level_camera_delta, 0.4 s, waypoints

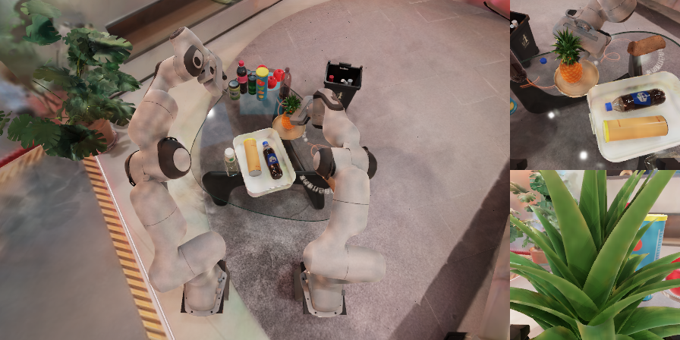R 196 1103 996, -81 34 48, 51 1 86, 78. L -134 837 895, 50 86 2, 6 -1 -100, 77. Camera 1251, 0 87 49, 100 0 0

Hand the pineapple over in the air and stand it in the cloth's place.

R500500500500500500486 L501499500500500500501
